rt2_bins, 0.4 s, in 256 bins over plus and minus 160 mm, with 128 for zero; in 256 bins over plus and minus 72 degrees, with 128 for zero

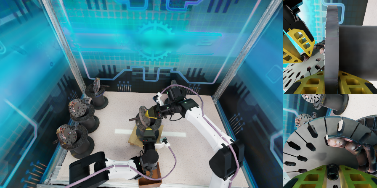R 354 20 279, -2 87 -49, 35 -45 -82, 13. L 293 14 226, 100 7 1, 1 -1 -100, 13. Camera -59 43 895, 68 3 -73, 5 -100 1

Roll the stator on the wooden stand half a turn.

0 128 128 128 119 181 97 255 128 128 128 128 128 128 255
